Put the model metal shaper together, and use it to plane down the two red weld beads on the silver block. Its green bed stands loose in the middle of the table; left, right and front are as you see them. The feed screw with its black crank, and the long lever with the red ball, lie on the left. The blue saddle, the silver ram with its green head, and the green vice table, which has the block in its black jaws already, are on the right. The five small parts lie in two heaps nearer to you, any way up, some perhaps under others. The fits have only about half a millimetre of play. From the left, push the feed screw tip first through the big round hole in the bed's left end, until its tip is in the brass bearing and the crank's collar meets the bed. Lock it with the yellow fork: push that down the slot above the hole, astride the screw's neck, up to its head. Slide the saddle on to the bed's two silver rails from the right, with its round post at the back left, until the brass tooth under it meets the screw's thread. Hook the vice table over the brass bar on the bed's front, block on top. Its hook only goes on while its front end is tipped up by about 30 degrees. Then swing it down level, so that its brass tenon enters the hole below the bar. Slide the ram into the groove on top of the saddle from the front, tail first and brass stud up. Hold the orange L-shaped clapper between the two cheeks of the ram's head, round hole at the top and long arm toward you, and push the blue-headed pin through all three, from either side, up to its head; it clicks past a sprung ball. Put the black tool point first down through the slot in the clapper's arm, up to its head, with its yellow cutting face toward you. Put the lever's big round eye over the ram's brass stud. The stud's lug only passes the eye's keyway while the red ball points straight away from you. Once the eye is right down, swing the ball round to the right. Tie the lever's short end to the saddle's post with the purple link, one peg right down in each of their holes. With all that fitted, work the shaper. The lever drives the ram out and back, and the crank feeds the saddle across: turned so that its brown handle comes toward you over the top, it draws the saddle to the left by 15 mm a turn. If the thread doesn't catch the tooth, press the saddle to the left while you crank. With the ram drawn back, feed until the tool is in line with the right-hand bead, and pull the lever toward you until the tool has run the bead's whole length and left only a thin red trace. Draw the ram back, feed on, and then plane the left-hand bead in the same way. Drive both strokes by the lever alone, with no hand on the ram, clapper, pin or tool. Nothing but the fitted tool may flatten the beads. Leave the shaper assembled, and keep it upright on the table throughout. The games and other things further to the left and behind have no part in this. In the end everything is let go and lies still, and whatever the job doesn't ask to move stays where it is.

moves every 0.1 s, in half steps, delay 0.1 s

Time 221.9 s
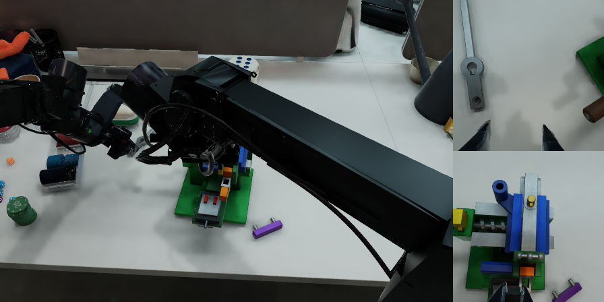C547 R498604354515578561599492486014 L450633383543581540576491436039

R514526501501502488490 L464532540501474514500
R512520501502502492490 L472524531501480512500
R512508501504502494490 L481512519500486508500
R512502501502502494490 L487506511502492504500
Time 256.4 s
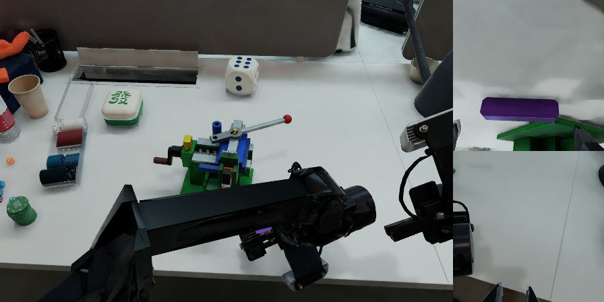C547 R564587319504570571594473521020 L522646341480585548409502459086

L494514508
L495518510
L497520510
L497518510
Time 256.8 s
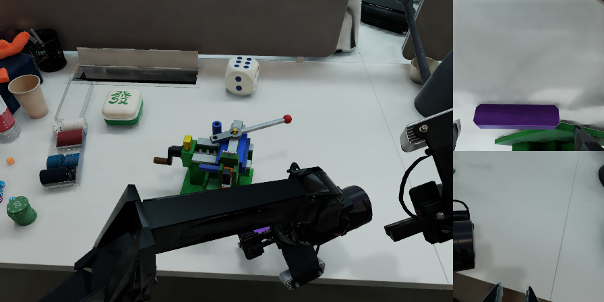C547 R564587319504570571594473521020 L521648343479585548409501459086

L497518510
L496516506
L500510504500500500460
L500504502500500500460
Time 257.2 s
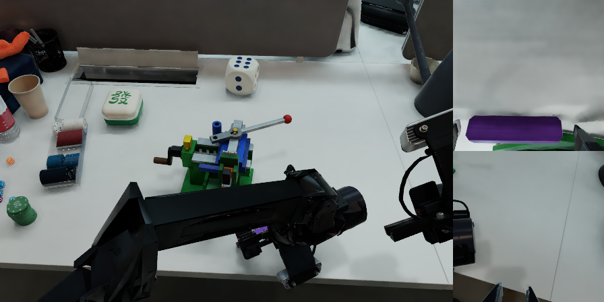C547 R564587319504570571594473521020 L520651344479585548409500459079

L500504502500500500460
L500504502500500500460
L500504502500500500460
L500504502500500500460
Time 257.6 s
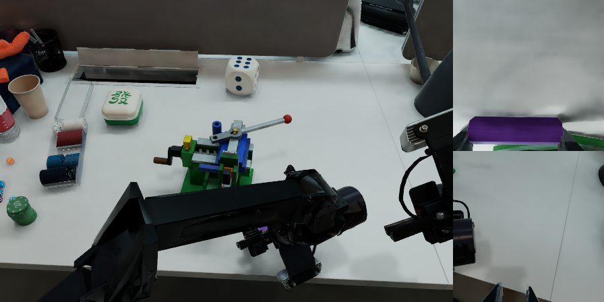C547 R564587319504570571594473521020 L520651344479585548409500459062

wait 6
L500478500
L498454500
L486428495496498496490
L476414491494496490490
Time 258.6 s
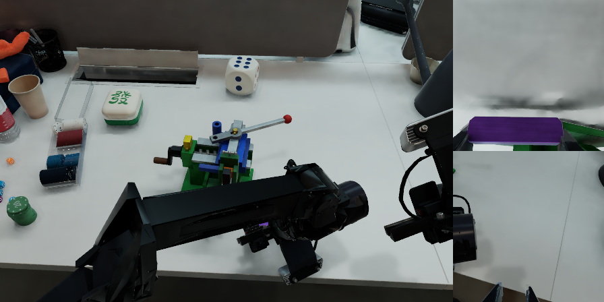C547 R564587319504570571594473521020 L521649345479585548409501459062

L451386486487490479490
L435366483482484469490
L429358482480480463490
L429362480478480461490
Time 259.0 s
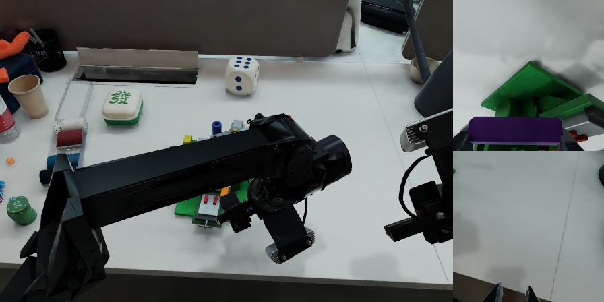C547 R564587319504570571594473521020 L511627343488591539413509452062

L427366480472478457490
L427366484468476452490
L436374493465474444490
L442384499463472440490
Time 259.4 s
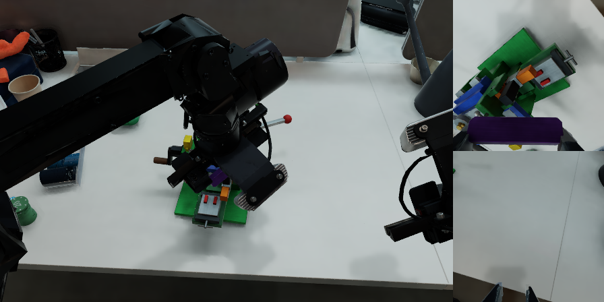C547 R564587319504570571594473521020 L500605343507596526424522439062

L463416512459472438490
L477442525459470436490
L496474544459470434490
L511486558462470430490
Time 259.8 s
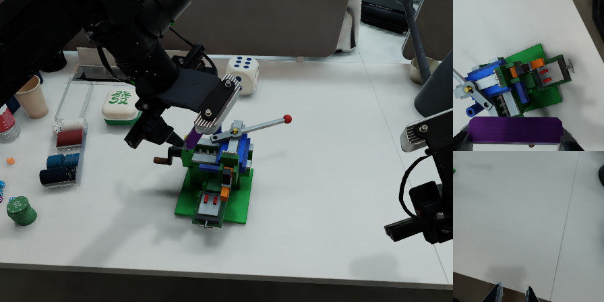C547 R564587319504570571594473521020 L489590349542590507453529416062

L526514575467474434490
L536532584471478439490
L540544586475480445490
L538550584477482449490
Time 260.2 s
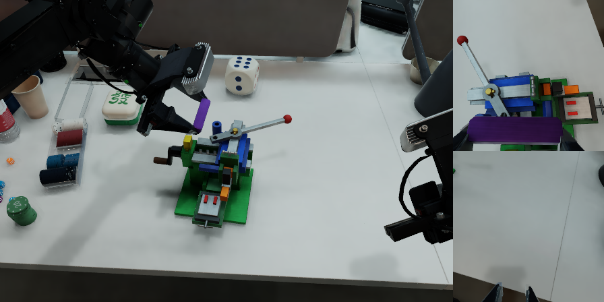C547 R564587319504570571594473521020 L491597365571571501481521404062

L533534566484486459490
L528522549488490467490
L521514523493496476490
L514516507497500484490
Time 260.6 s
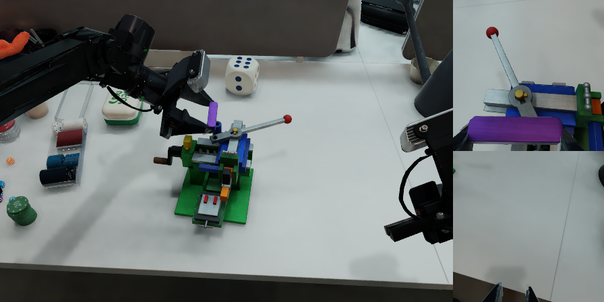C547 R564587319504570571594473521020 L495608376582557503495513401062

L510510499499504490490
L510504496502504492490
L508492496502504492490
L508484494502504492490
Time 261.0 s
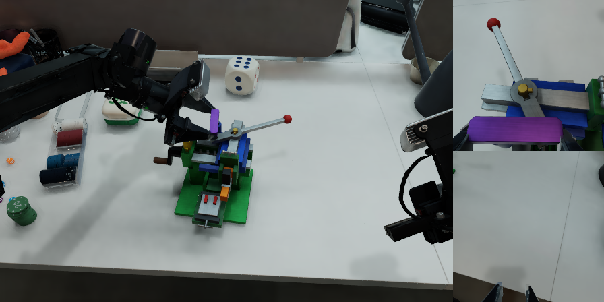C547 R564587319504570571594473521020 L496614378584553504497512401062

L508480496502504492490
L508480494502504494490
L508480494500504494490
L508482494500504494490
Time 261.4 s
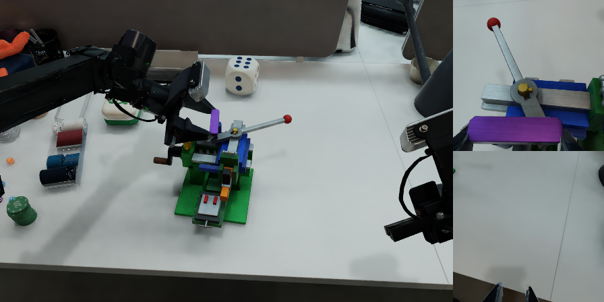C547 R564587319504570571594473521020 L496614378585553504497512401062

L506484494
L504492496
L502494496
L502494498
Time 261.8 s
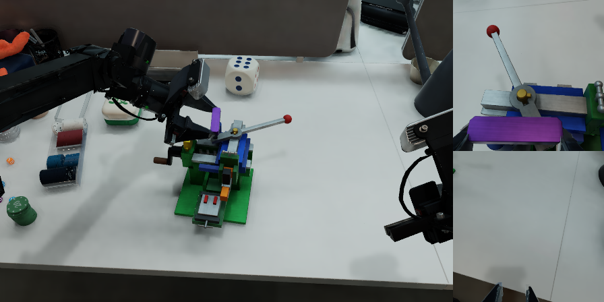C547 R564587319504570571594473521020 L497613378586551502495512401062

L502496498
L500496498
hold
hold
hold
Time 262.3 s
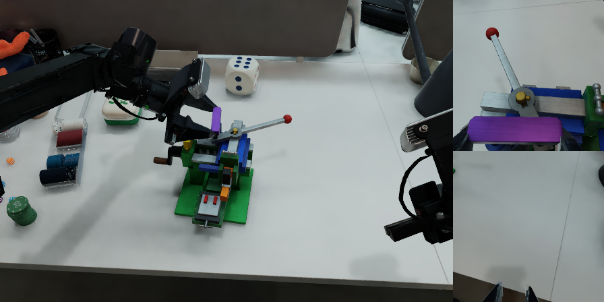C547 R564587319504570571594473521020 L497612377586551502495512401062

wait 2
L500504502500502498490
L500508504500504496490
L498512506
L498516508500504498490
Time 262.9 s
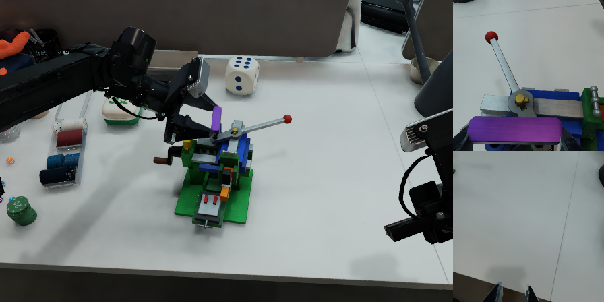C547 R564587319504570571594473521020 L497611377587549501494512401062

L498514506
L500512504
L500512504
L500514504
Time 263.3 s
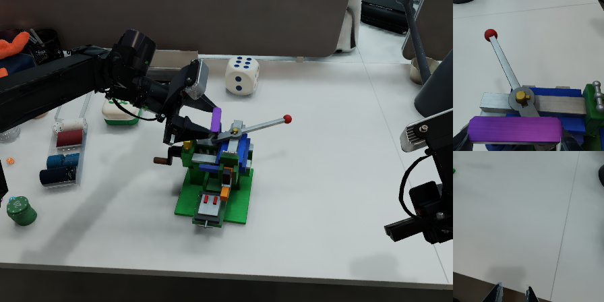C547 R564587319504570571594473521020 L497613378587549500493512401062

L500514504
L500512504
L500512504
L500510504
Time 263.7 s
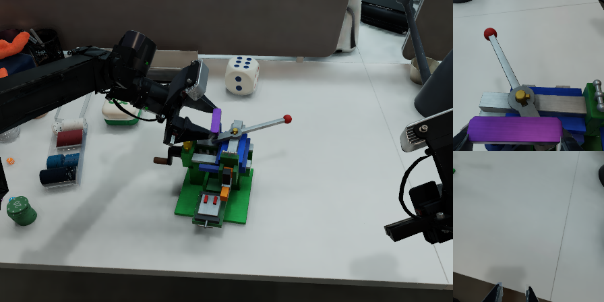C547 R564587319504570571594473521020 L497613378587549500493512401062

L500510504
L498508502
hold
hold
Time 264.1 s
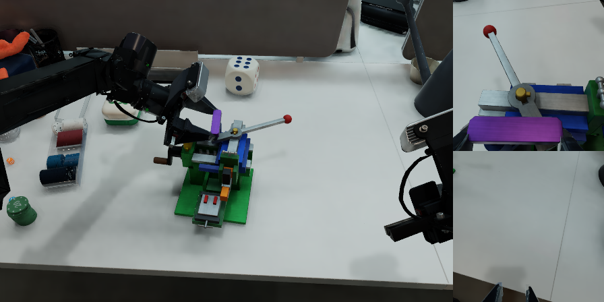C547 R564587319504570571594473521020 L497614378587549500493512401062

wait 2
L500500498
L500502496
hold
L500500498
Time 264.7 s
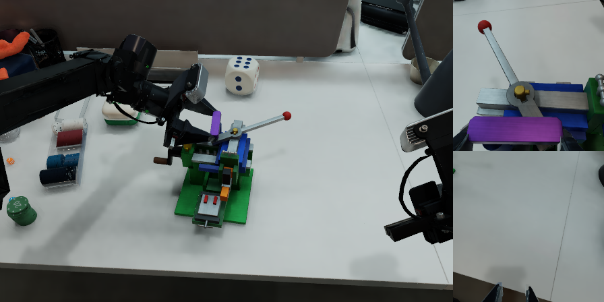C547 R564587319504570571594473521020 L497615378587549499493512401062

L500498500
L500500500
L500502500
L500504500
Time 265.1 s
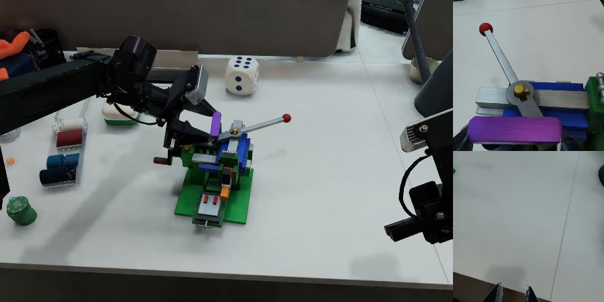C547 R564587319504570571594473521020 L497615378588548499493512401062

L500504500
L500506500
L500506500
L500506500
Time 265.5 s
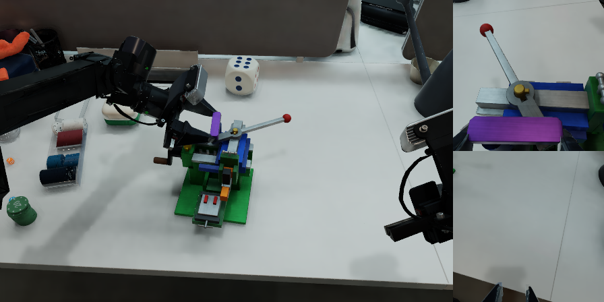C547 R564587319504570571594473521020 L497615378588547499493512401062

L500506500
L500506500
L500506500
L500506500
L500506500
L500506500
L500506500
L500504500
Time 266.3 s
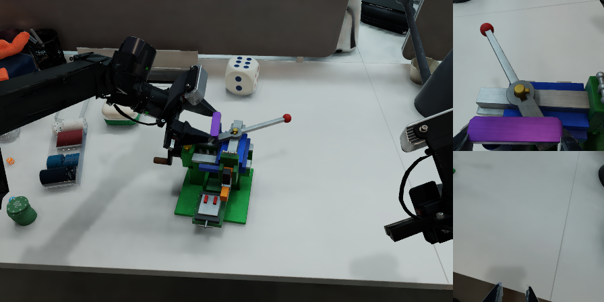C547 R564587319504570571594473521020 L497616378588548500493513401062

L500504500
L500504500
L498504500
L498496500
L500490498
L498492498
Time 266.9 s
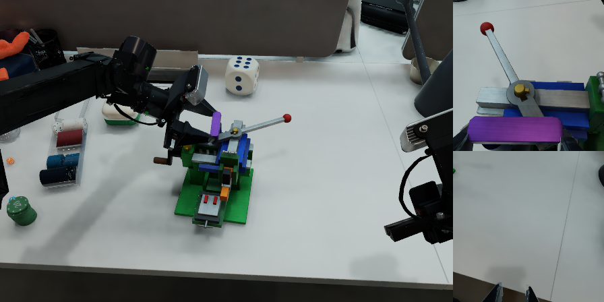C547 R564587319504570571594473521020 L497616378587549500493513401062

L498492496
L498494496
L498496498
L498498498
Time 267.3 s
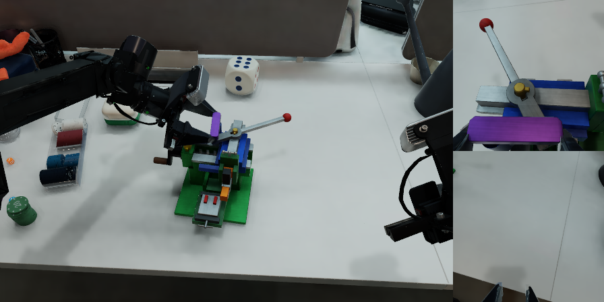C547 R564587319504570571594473521020 L496616378587550500493513401062

L498496498
L498496498
L500496498
L500496498
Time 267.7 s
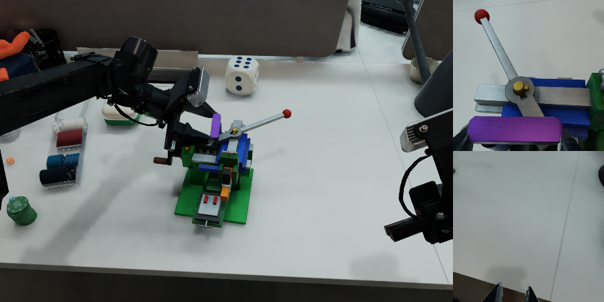C547 R564587319504570571594473521020 L496617378586550501493513401062

L500496500
L502494500
L502494500
L502496500
L500498500
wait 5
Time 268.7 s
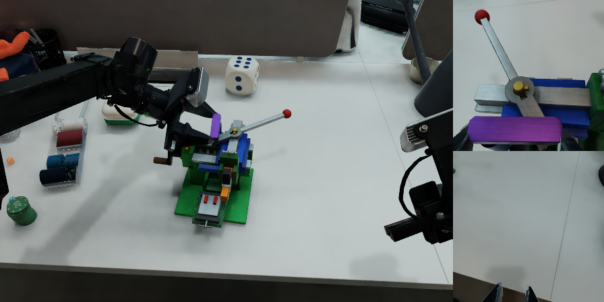C547 R564587319504570571594473521020 L496617378587549500493512401062

hold
hold
hold
L500498500494500500490
L500500502486498503490
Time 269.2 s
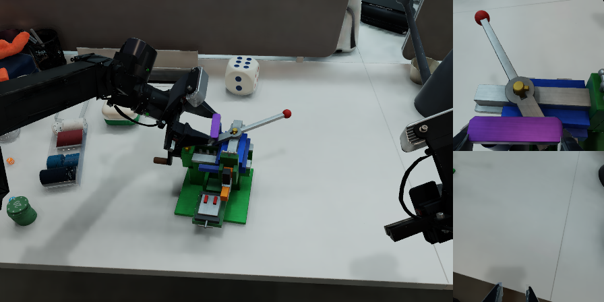C547 R564587319504570571594473521020 L496617378587549500493512401062

L500500502482498503490
L500500502480498501490
L500502502488498499490
L500504500
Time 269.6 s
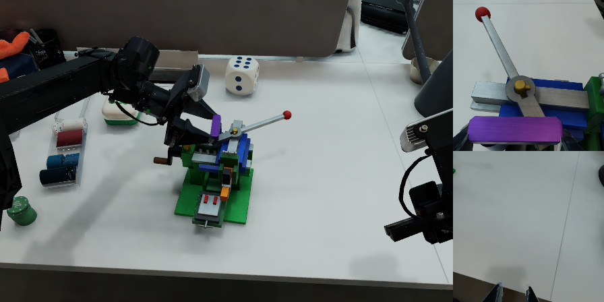C547 R564587319504570571594473521020 L496617378587550495494501400062

L500502500
L500502502
hold
hold
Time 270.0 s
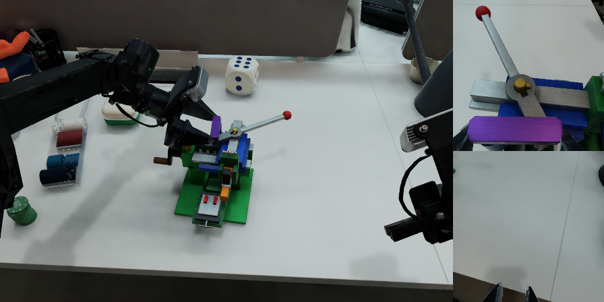C547 R564587319504570571594473521020 L496618378587548494494500400062

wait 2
R493506514499506510526 L500502502500498502514
R487512529497512518526 L500502500500498502514
R473522557496524538515 L500502500500498502512
R462528578497532552500 L498492500
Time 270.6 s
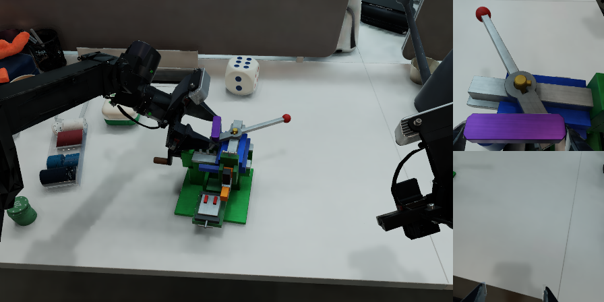C547 R562589323503572569596480517045 L497619378587550495494500400073

R455532594497540564500 L478480501
R451532599497542568500 L460468502
R451532601498544570500 L444468501502504496472
R451528603498544570500 L440470495506506496472
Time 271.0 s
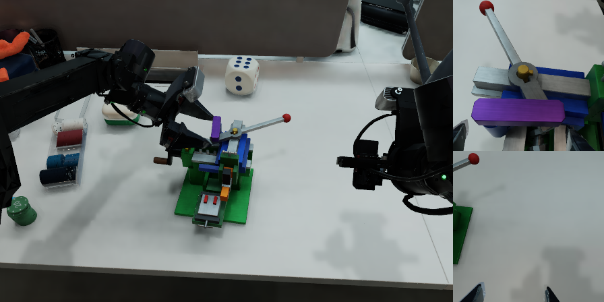C547 R556597337494575566599511497046 L494619379586551495495499400074

R451524605498546570500 L425506488514508497483
R449524605498546570500 L415536482522510499500
R451524603498546570500 L409554483528512499500
R451524603498544570500 L407558487532514498500
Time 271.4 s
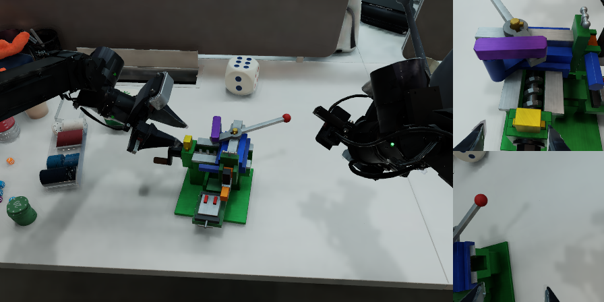C547 R545607358481573566578552466046 L477623377586551496492507401047

R455518596497542564500 L425542488530512498500
R458514590499538560500 L441530489524510497500
R468508572500530548500 L464516492518508497500
R473506557500524540500 L474508493512506497500
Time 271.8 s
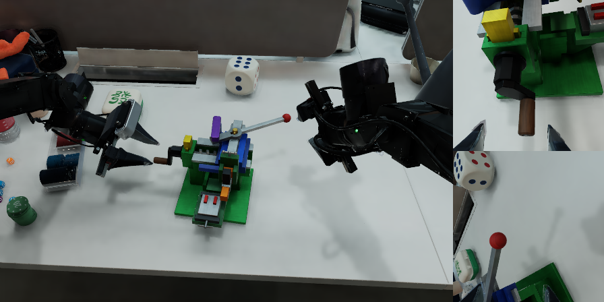C547 R538614375473567569543573447046 L463632376585553500487521403047

R480498541501518528500 L490500495506504496500
R484496531501512522500 L498496494
R491492516503506512500 L502496494
R496490508502504506500 L502494494
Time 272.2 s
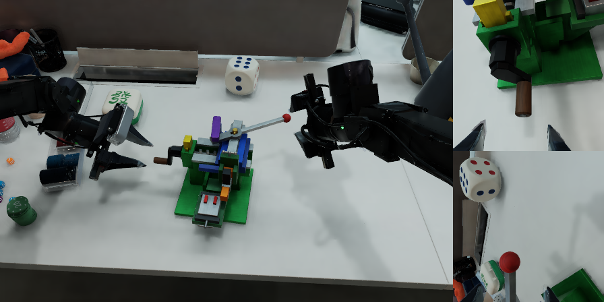C547 R534616381470563572526578443046 L460634376585553501485526405047

R498490504 L502494494
R498492504 L502494494
R500490504 L502496496
R500492504 L500496498
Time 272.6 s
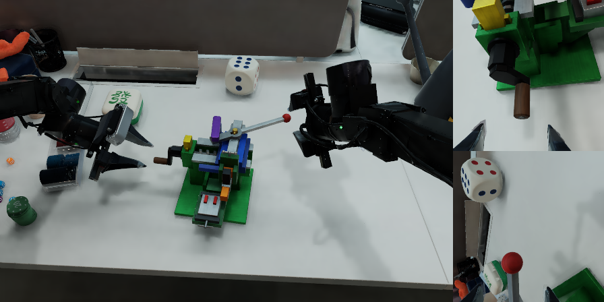C547 R534616382470562572524578442046 L460633375585552500485526405047

R500494502
R500496502
R500496500
hold
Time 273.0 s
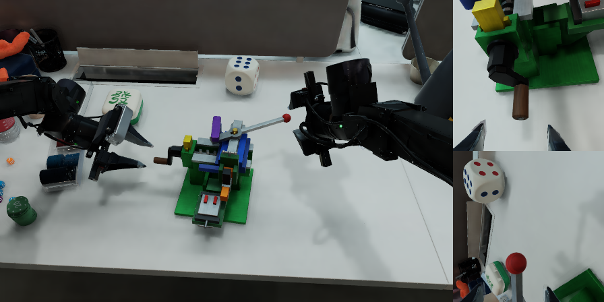C547 R534615382470562573523579443046 L460633375586551500485525404047

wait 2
R495508512 L514506499
R491516522 L526512499
R491520526 L532514496
R493520520500498500500 L526510499
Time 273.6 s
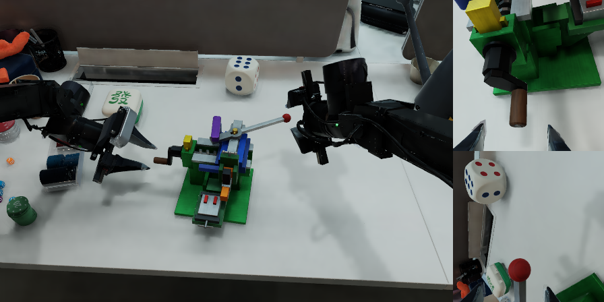C547 R533616385470562573523579443046 L463635374586551499484525404047

R497510512 L512506501
R497508510 L510504503
R495508512 L512506501
R493512512 L516508501
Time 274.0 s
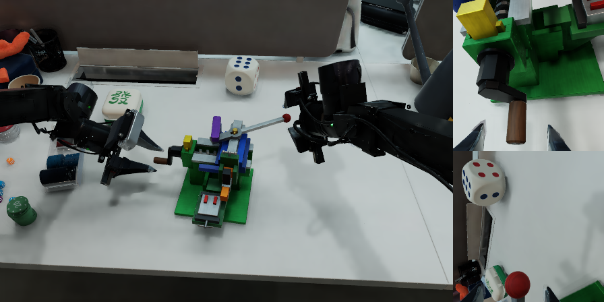C547 R532618387470561573523579443046 L466636374586551500485525404047

R493514512 L514508501
R493512512 L514508501
R495510510 L510510501
R496506504500500500460 L506506502502498502460
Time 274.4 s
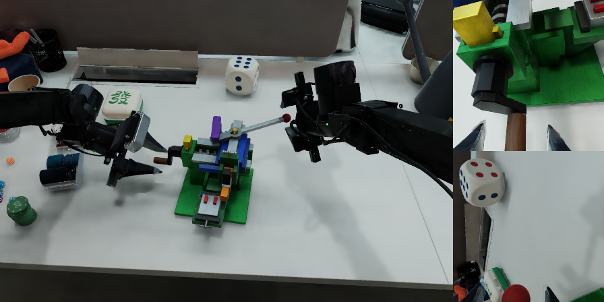C547 R531620389470561573523579443046 L468637374586550499485525404047

R498504502500500500460 L500504502502498504460
R500502500500500500468 L500502502502500504468
R500504500498500500482 L498502502502500504487
R500504500498500500482 L500502502500500504488
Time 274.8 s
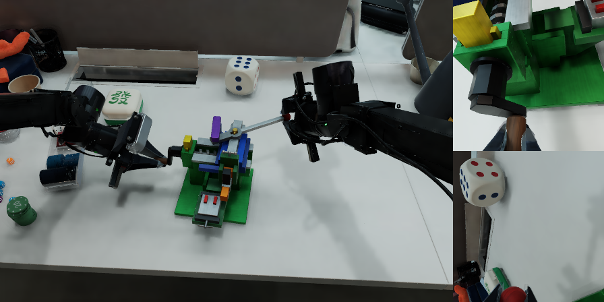C547 R531620390469561573523579444019 L469637374586550500485525404014

R500504500498500500482 L500502502500500502488
hold
hold
hold
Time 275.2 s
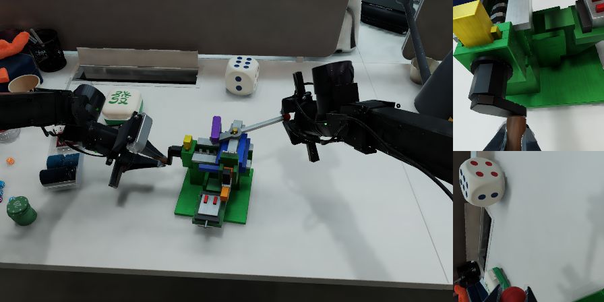C547 R531620390469561573523579443019 L469637374586551500485525405014

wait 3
R502498498 L500508504
R500494498 L500514506
R500496498 L501514512
R500496498 L501514514
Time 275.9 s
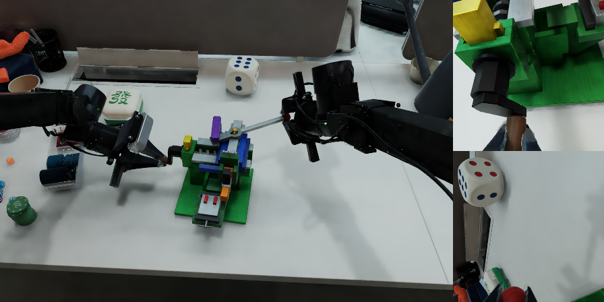C547 R531620390469562573523579443019 L469638375586551500485526405014

R500496498502502500490 L503512520
R500496496 L503510522
R500496496 L503504524
R502494498 L503500526
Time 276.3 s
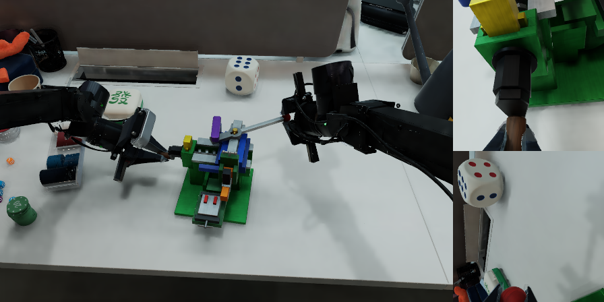C547 R531621390470562573523579443019 L470638380586550500485527405014

R500496498 L501492526
R500498496500502500490 L501488526
R498498496 L501482522
R498498498 L501476520
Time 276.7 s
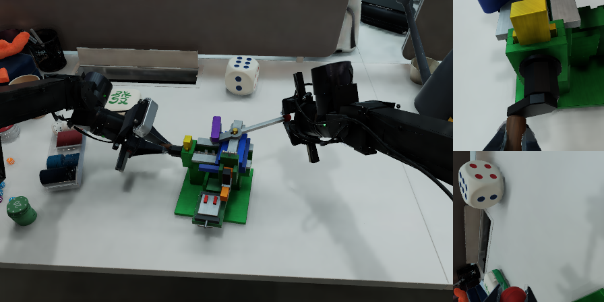C547 R531620389471562573523579443019 L471636383586551498484523404014

R496498498 L499468514506498502490
R496498498500502502490 L498466508506498502490
R496498498 L498462500508498500490
R496498498 L496456492506498500490
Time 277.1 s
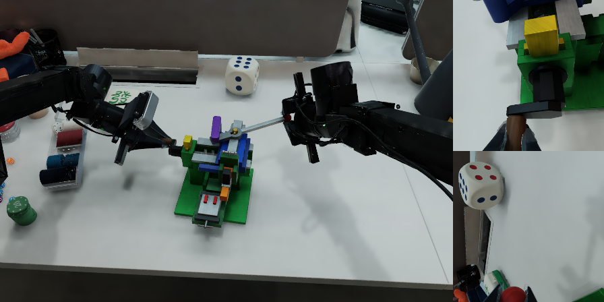C547 R531620389472562573522579442019 L471632384585552498484523404014

R496498498 L495462482
R494498498500502500490 L495470476
R494498498 L495478472
R494498498 L494486470
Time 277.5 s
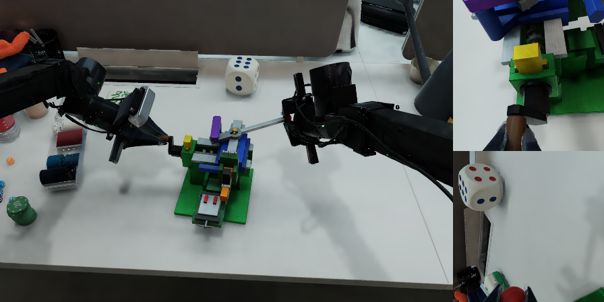C547 R531620389473562574522579442019 L470627380585553499484524404014

R492498498 L494494468
R492500498500502502490 L494500468
R492500496 L495506472
R494498498 L495512474
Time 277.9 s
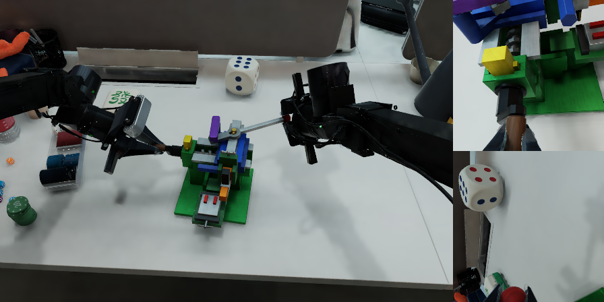C547 R531620389474562574521579442019 L469628374585553500484525404014

R494498498 L497518480
R492498498 L499522486
R492498498500502502490 L500518494498502494490
R494498498 L500516500496502494490
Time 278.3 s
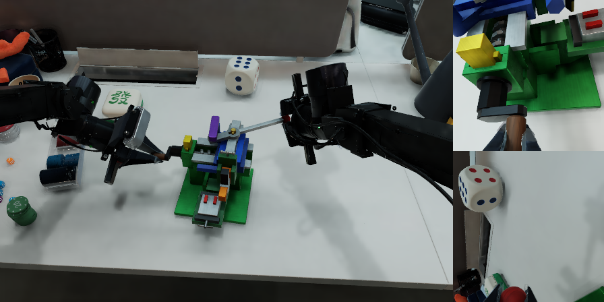C547 R530620388475562574521578442019 L469632372585553501485527405014

R494498498 L502510500
R492498498
R488498499 L502496498
R488498499 L502496498
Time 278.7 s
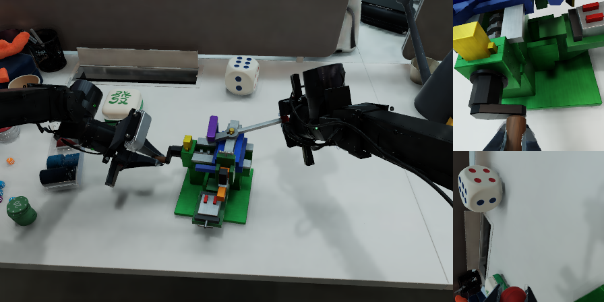C547 R530620388475562574520578441019 L469634372585553500484526405014

R490498499 L502496498
R492498498 L504496498
R492498498 L504496498
R492498498 L504496498
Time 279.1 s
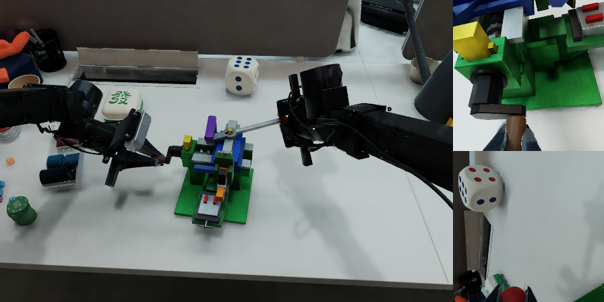C547 R529620388476562575520578441019 L469634372585552500484525405014

R492498498 L502496498
R494498498 L502496498
R494498498
R494500498
